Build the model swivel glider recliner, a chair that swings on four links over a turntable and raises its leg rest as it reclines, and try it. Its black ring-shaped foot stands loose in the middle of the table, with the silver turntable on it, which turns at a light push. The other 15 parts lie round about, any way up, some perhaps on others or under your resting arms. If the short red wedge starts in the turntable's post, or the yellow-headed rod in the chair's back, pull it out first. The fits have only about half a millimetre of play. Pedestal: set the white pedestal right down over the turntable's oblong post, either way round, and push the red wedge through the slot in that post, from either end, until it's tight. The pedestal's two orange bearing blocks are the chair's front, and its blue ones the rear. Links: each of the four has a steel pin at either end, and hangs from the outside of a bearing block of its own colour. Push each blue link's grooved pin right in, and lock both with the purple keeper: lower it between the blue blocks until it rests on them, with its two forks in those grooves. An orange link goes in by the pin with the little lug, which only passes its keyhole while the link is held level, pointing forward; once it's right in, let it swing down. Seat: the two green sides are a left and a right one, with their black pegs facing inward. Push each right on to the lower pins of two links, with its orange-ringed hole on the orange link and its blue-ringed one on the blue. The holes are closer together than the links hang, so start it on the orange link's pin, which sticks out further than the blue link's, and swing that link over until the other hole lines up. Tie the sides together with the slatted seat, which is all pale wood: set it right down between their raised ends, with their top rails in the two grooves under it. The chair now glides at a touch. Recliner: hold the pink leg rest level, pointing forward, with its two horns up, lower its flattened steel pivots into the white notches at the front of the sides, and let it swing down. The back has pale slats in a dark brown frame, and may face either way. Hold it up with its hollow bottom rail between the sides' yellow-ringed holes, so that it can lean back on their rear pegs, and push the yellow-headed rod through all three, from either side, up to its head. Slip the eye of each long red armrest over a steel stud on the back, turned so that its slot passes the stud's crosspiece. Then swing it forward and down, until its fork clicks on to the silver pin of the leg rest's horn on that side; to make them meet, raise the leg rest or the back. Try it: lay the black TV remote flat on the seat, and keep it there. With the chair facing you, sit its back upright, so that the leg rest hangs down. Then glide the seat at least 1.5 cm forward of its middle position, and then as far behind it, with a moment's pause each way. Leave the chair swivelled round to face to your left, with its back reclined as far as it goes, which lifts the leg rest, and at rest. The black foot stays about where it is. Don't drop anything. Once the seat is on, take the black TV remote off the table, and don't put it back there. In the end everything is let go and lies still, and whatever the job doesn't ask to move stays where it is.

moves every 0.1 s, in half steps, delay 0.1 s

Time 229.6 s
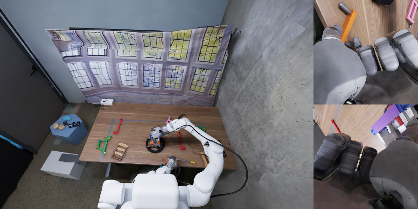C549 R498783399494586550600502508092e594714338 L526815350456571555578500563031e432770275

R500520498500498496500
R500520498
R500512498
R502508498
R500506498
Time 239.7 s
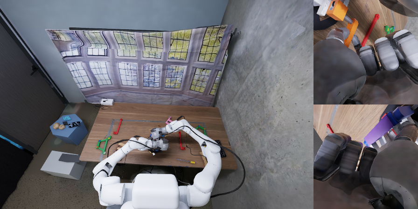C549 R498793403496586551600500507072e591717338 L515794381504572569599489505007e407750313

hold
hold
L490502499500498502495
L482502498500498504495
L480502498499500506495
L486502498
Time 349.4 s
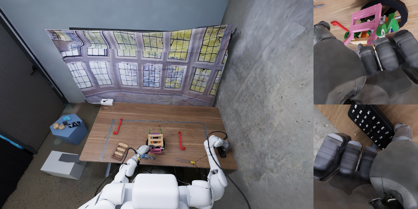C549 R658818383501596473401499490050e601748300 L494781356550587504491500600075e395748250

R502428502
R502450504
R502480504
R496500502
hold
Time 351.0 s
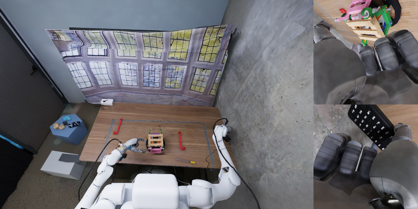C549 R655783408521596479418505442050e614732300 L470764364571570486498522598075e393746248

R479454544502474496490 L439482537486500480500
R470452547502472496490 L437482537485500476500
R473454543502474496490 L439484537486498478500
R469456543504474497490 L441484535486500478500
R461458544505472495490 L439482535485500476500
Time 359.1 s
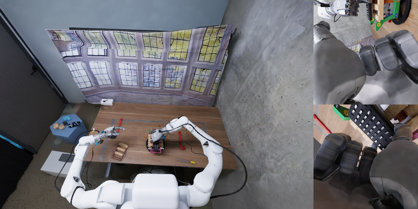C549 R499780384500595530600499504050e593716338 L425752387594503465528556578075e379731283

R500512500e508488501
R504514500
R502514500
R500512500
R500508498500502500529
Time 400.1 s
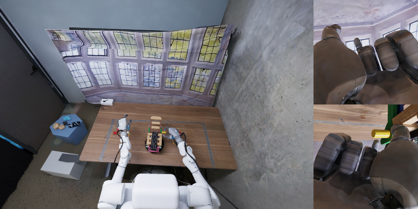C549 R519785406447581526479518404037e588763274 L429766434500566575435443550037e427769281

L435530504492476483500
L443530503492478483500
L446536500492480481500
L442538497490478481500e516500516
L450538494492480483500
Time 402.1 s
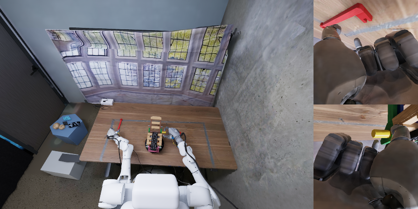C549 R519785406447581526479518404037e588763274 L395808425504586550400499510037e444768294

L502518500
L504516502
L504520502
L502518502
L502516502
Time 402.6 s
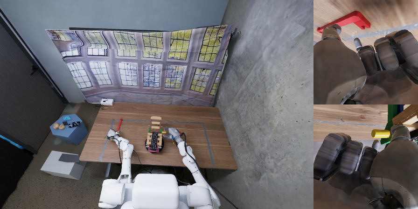C549 R519785406447581526479518404037e588763274 L395811425504587550400500509037e444768295

L502518502
L504514502
L504508500e492500499
Le492500499
hold
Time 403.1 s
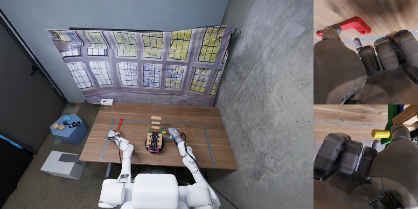C549 R519785406447581526479518404037e588763274 L395814426505587550400500509037e444767296

hold
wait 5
L497510512502502500500
L495518522504502498500
L494516519
L494512515
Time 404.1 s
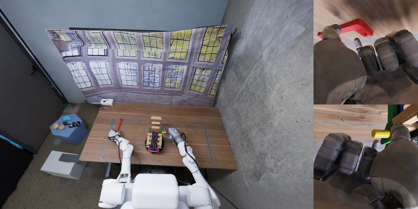C549 R519785406447581526479518404037e588763274 L395817428505586551400500510037e443767297

L498512514
L499514512
L499512512502502500500
L501510510
L499512508
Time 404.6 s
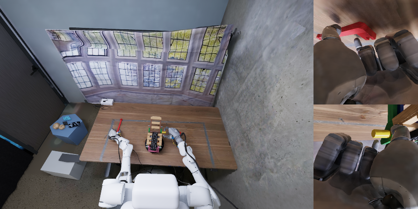C549 R519785406447581526479518404037e588763274 L395819431505586551401500511037e443766300

L497510508
L497506506
L500504504
hold
L498504500500498498462
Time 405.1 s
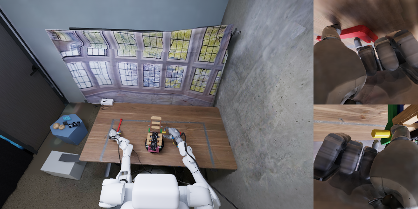C549 R519785406447581526479518404037e588763274 L395820432505585552401499511037e443766301

L498502500500500498462
L498504498498500500490
L500504498498500500490
L500504498500500500490
hold
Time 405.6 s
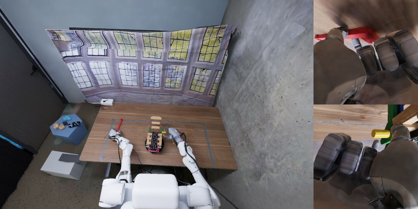C549 R519785406447581526479518404037e588763274 L395820432505585552401500511012e443766301

hold
hold
hold
L500488498
L500472498
L500444500
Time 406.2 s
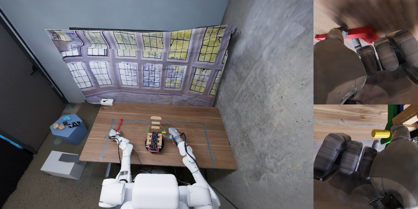C549 R519785406447581526479518404037e588763274 L395820432506586551401501510012e443766301

L497418506
L497434510
L497466508
L502490504
L501490506
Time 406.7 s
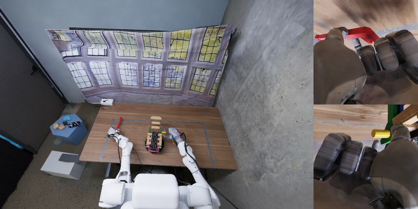C549 R519785406447581526479518404037e588763274 L395811431506586551401501511012e442766300

L499490506
L500492504
L500492504
L500494502
hold
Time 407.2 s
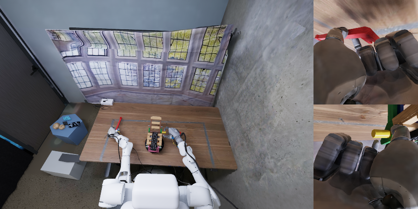C549 R519785406447581526479518404037e588763274 L395810432505585552401500511012e442766300

hold
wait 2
L507474509504504500490
L516446518510510503490
L517428522513514506490
L512454514507510505490
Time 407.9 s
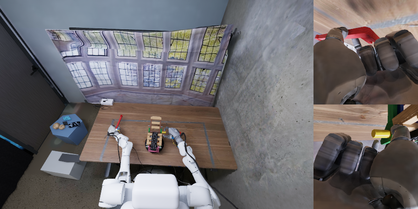C549 R519785406447581526479518404037e588763274 L397801435507582556401498516012e441767299

L511456511507510505490
L516446516509512505490
L516430520513514506490
L510452513509510505490
L510454513509508505490
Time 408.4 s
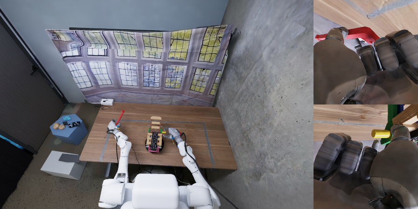C549 R519785406447581526479518404037e588763274 L400789439509578562403492524012e438767297

L516448518509512505490
L519432522513514506490
L512452514510510503490
L512452514510510503490
L516444518510512503490
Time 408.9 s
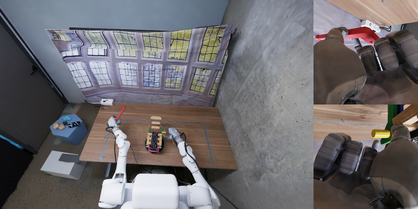C549 R519785406447581526479518404037e588763274 L404776443512573567406486532012e434767296

L517430522513514506490
L510450515509510505490e473494505
L510450515509510505490e473494507
L514440518511512505490
L519424522513514506490
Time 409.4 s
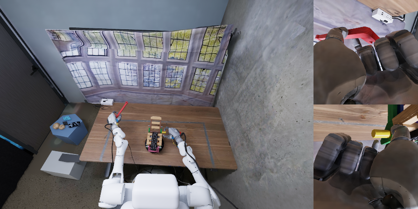C549 R519785406447581526479518404037e588763274 L408763447516568572411479540012e429766297

L512448516510510503490
L510448515510510503490
L514440516511512505490
L516426518513514506490
L510446513510508503490
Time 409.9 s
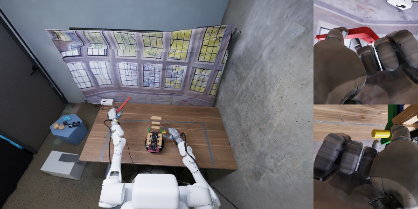C549 R519785406447581526479518404037e588763274 L413747452523561576417471548012e425764300

L511446511509508505490
L519438512511512505490
L522426515515516506490
L513446512511510505490
L513450510509510505490
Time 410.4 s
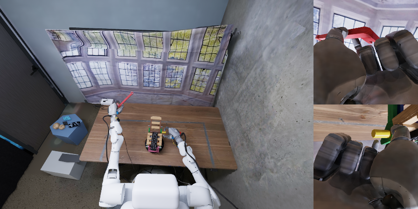C549 R519785406447581526479518404037e588763274 L418734454528555579423463553012e422762303

L521444509509512505490
L525430509513514508490
L513450506509510505490e474484513
L516452502509510505490e475484511
L528448501511514507490
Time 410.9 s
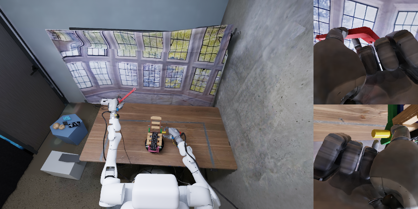C549 R519785406447581526479518404037e588763274 L423721456533549580431455556012e417759306

L538434501513518510490
L522454501509510505490
L525456495509510507490
L538454488509514507490
L544444485511518509490
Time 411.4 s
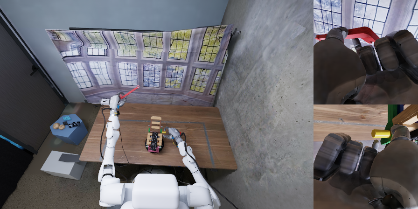C549 R519785406447581526479518404037e588763274 L432708455540544580442445560012e413756309

L529456489509512507490
L530458485509512507490
L541456481511514509490
L549446476515516512490
L534460484509510507490
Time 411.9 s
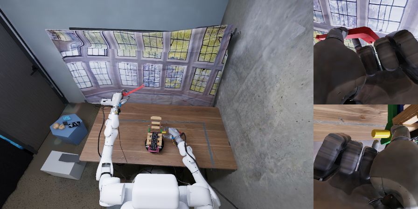C549 R519785406447581526479518404037e588763274 L442697450547541578455435561012e410753311

L535462480509510507490
L544460473513514512490
L550452468514516514490
L533464480511510509490
L535466476511510509490
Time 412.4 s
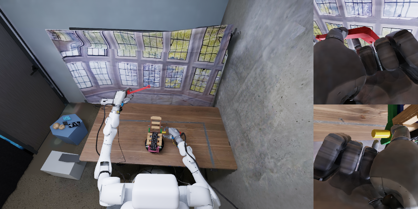C549 R519785406447581526479518404037e588763274 L451688445551538577466426559012e408751313

L542466469513512512490
L551458462516514514490
L533470474513510510490
L534474470513510512490
L543474461514510514490
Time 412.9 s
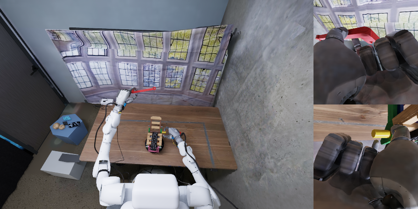C549 R519785406447581526479518404037e588763274 L462681437555535576480417552012e405748314

L552470454518512516490
L552474452520514518490e477480503
L550480450520514518490e477480503
L546484453518512518490
L546488451518512518490
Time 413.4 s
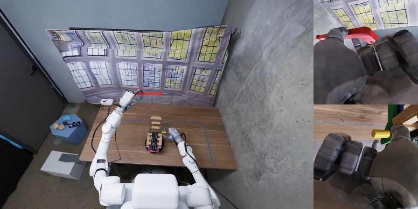C549 R519785406447581526479518404037e588763274 L474675425559531575499408539012e401744315

L548490449520512518490
L544492453518510516490
R505476495 L544496451518510516490
R509454489 L547498447520512518490
R511446491 L542498453518512518490
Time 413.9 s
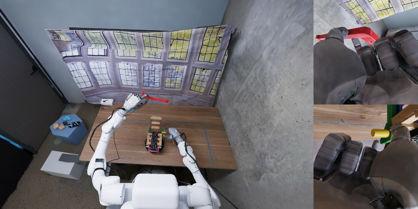C549 R520782405447581526480517404037e589763273 L486674413561528574517404523012e399742316

R522444484500496500494 L535502456516510516490
R531442476500492500494 L535504456518510516490
R539434476502492496500 L538508454518510518490
R544444469501486494500 L533512458518510518490
R549450464499482494500 L529516457518510518490
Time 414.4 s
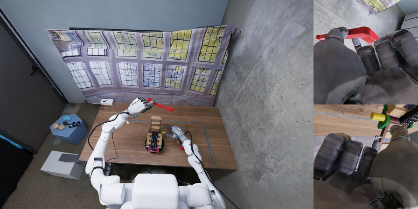C549 R525770400446581521486516402034e594759271 L494676403563527573531405508012e397739317

R559456463499482494500 L529520459516510520490
R541470479500490496500 L517512474510508513490
R537472476501486494500 L517516474512508514490
R535466460497474494500 L522528466516510518490
R540464469499478492500 L520530466514510518490
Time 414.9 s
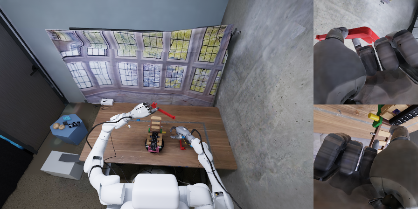C549 R533761390446583510504514401034e603752270 L500681395565527571545411494012e395735318

R533466476499478492500 L520534464516510522490
R520464466497470492500 L521544460521512527490
R516472482499478492500 L516532470516510518490
R512474485501480492500 L513534471514510518490
R503472472497472494500 L514548467517512524490
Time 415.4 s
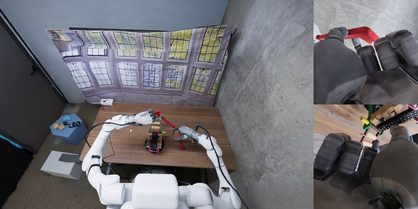C549 R539753381451587495528511405034e611744276 L505692386566530569560423476012e393732319

R502476480499478494500 L511538471514508520490
R502478486499478494500 L509538475514508520490
R493478475497470494500 L512552469517512524490
R496480483499476494500 L509542475512510520490
R488484486499478494500e515462544 L509542475512508520490
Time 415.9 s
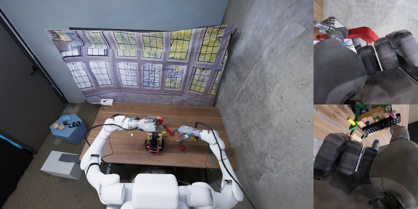C549 R538748375458589483549506413034e615737285 L508704379566534567570440461012e392728321

R478484481497472492500e514456554 L507554473517510524490
R484488486497476492500 L507546475514510520490
R464494494497476494500 L507544475514510520490
R444498495497470494500 L510554471517510524490
R446496496498474496500e490474567 L509546475514510522490e489476505
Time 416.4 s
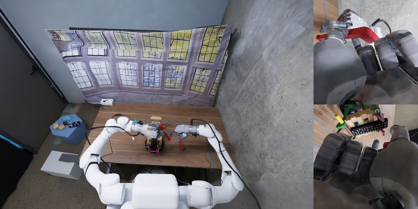C549 R531747371469590471567499426034e615732297 L510717373564538567576461449012e391726322

R448508496500480496500e494474552 L507544475512510520490e489474507
R455528493499482494500 L505546478514508520490
R449532488497482496500 L507546475514508520490
R466516494498490498500e493490527 L506526483509506513490
R484510496e509478509 L506520487507506509490
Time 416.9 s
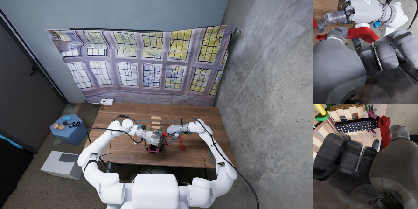C549 R521750370475591466577497436034e611731308 L511727368562541566578477441012e390722323

R497512496 L505520489507504509490e493482505
R495514493 L506522485505506509490e493480505
R497512496 L501518490505504509490
R497510494e508488497 L501514494505502507490
R497510494e510484499 L503512492505502507490
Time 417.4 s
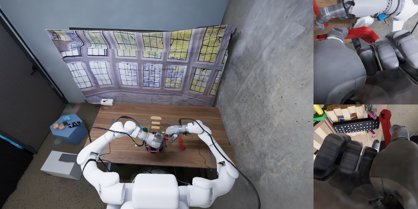C549 R519753369476591466577497436034e613728308 L512732365562542566577487437012e390719324

R498508496 L503512492503504506490
R497506496 L503512492503504504490
R496506498 L505510493503502504490e496484503
R498504498 L505506493e494484501
R500504498
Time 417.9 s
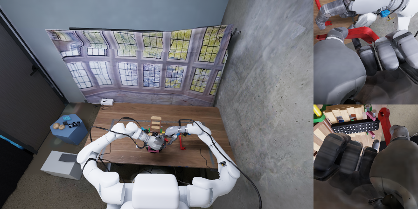C549 R519754368476591466577496436034e614727308 L512735363561544567576492436012e390718325

hold
hold
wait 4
R493512493498498500500
R489520489498496500500
R489518489
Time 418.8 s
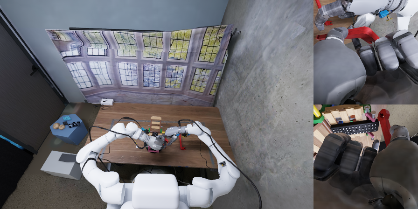C549 R518756368477591466578496437034e613727307 L512735363561543567576492436012e389717325

R491516491
R493514493498498500500
R493514491
R493512493e502496500
R495510495e504494498
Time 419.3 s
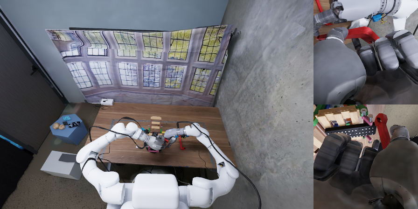C549 R516760365477590464579495438034e613729307 L512735363561543567576492436012e389717325

R498510496
R497510496
R498506498
R498504498
R500500500500500500467
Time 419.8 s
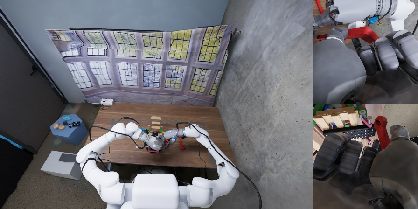C549 R516762365478591464579495439034e613729307 L512735363561543567576492436012e389717325

R500500500500500500467
R498498500500500500490
R498498500500500500490
R500500500500500500490
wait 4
L500500500500502500521
L500500500500502500521
L500500500500500500516
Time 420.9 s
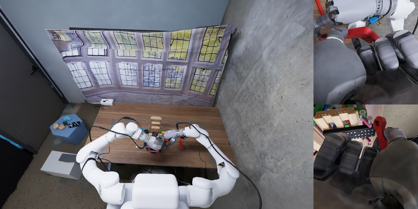C549 R516762365478591464579495439012e613729307 L512735363561543566576492435019e389717325

L500500504
hold
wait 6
R504504521506512503490 L480488480
R507508543511524507490 L462474461
R510506535507520505490 L466480468
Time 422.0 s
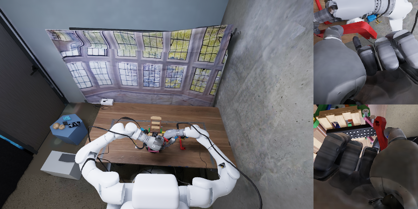C549 R516763368474591468575498434012e614729305 L510733361561543566576492435028e388716324

R509508529505518505490 L476466479495498495508
R508506537509522507490 L483446474487496488508
R510508537509522507490 L484440480489496489500
R510510535509520507490 L495440495486494486500
R510510537509522507490 L508432503480494482500
